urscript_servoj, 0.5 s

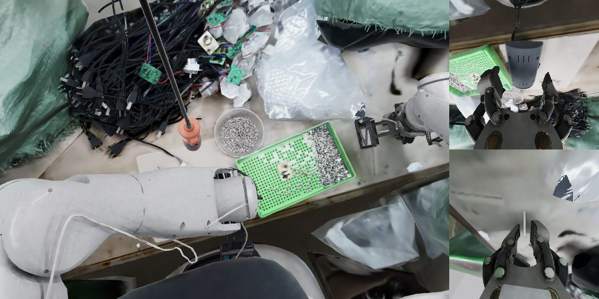R joints 6 -15 -40 -83 -64 -44 17, 319 -502 13, 1 0 -100, 99 -12 1, 20. L joints -21 -104 43 -95 78 -43 -1, 251 -51 78, 0 0 -100, 15 99 0, 82. Camera 217 -43 1054, 16 -5 -99, -28 -96 0
servoj([0.1017, -0.2687, -0.7018, -1.4535, -1.1129, -0.7713, 0.3042]) # right
rq_move(212) # right
servoj([-0.3642, -1.8094, 0.7462, -1.6643, 1.3693, -0.7431, -0.0232]) # left
rq_move(82) # left

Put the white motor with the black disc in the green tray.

servoj([0.1542, -0.2943, -0.7901, -1.4424, -1.0980, -0.7426, 0.2821]) # right
servoj([-0.4201, -1.7862, 0.7123, -1.7052, 1.3520, -0.7653, -0.0113]) # left
rq_move(81) # left
